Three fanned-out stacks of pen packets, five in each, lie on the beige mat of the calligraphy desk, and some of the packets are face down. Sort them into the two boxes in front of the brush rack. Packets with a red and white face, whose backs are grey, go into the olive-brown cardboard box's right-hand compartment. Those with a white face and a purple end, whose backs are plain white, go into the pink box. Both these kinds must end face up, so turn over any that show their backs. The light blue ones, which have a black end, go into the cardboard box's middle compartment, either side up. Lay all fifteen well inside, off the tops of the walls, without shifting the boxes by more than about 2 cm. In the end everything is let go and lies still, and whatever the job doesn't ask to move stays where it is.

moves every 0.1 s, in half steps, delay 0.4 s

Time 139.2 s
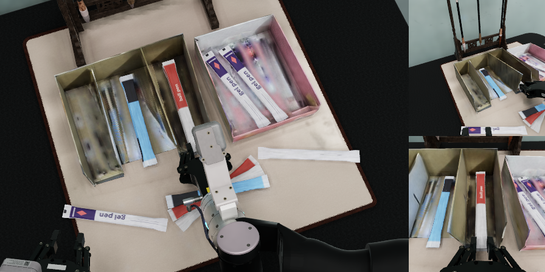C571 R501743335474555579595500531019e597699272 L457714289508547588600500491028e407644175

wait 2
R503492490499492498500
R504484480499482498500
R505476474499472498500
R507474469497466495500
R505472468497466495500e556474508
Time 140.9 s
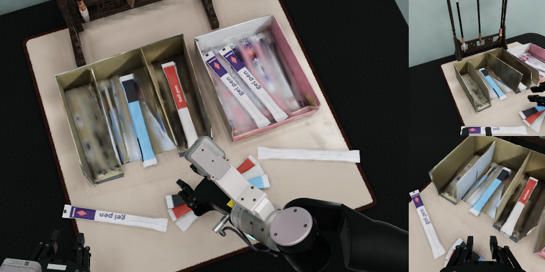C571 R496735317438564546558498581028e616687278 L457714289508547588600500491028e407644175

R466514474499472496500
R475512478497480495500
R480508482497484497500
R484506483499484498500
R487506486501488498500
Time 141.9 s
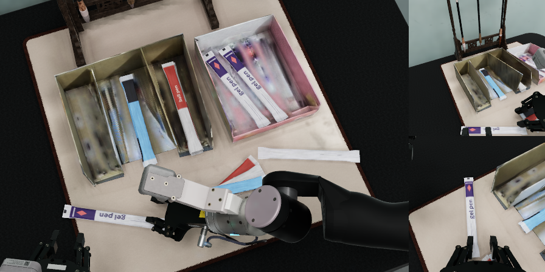C571 R483741304430569515520500598028e609681287 L457714289508547588600500491028e407644175

R494502492498494499500
hold
hold
hold
R498506499
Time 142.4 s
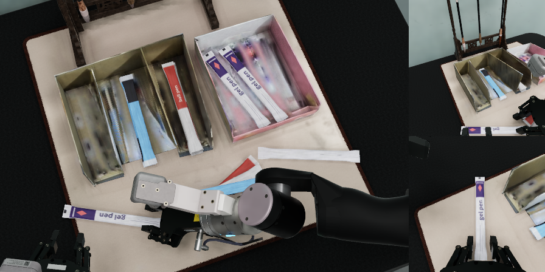C571 R481741301430571509514500599028e607680288 L457714289508547588600500491028e407644175

R494510500
R488516499
R486520498
R488520497
R490514497
R493512496
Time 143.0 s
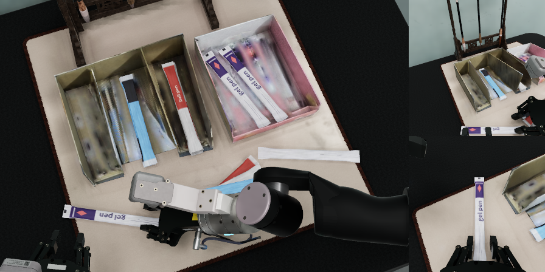C571 R480743302430570510514500599028e605681288 L457714289508547588600500491028e407644175

R493514496
R493516496
R495512496
R499510498
R499506498500498500495
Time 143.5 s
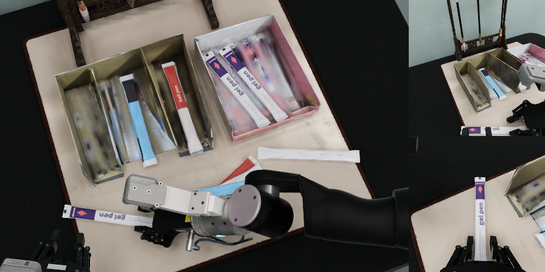C571 R477747302430570510514500599028e603682288 L457714289508547588600500491028e407644175

R499504498500498500495
R501504498500500500492
R501504496500500500492
R501504496501500498492
R501504496499500498492
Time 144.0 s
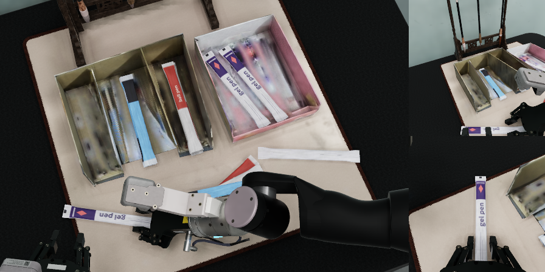C571 R477748302429570509513500599025e601683288 L457714289508547588600500491028e407644175

R501502496498500499492
R502502499500500500495
R502502501500500500495
R502502501500500500506
R506476502502500509500
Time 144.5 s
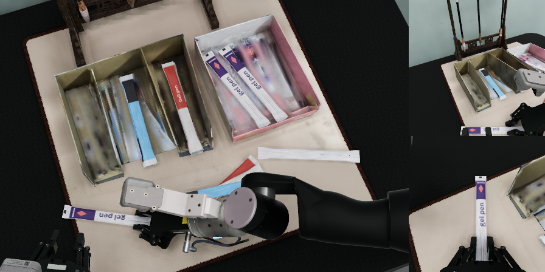C571 R476748301430570509513500599017e602683288 L457714289508547588600500491028e407644175

R508450502501502517500
R520422516504508524500
R534404526506514531500
R555414540507520527500
R566428546506524523500
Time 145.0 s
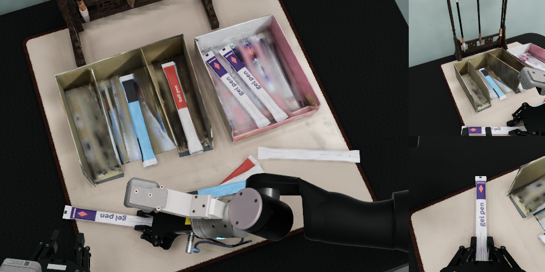C571 R478745301426567509513500599017e606682287 L457714289508547588600500491028e407644175

R564446545506524516500
R559462542505522512500
R551470539504520509500
R552476544503520505500
R553480546503520505500
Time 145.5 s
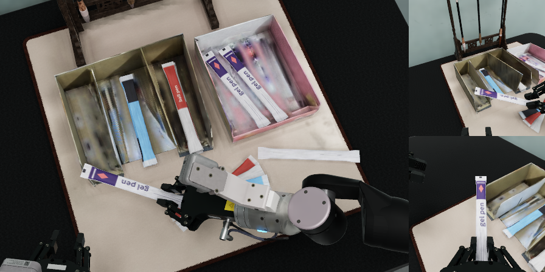C571 R491726310417549527530500595017e623677281 L457714289508547588600500491028e407644175

R553480548503520505500e530490475
R553488548502522501500e525492478
R552492552500522500500
R550492550500520500500
R551494556501522498500
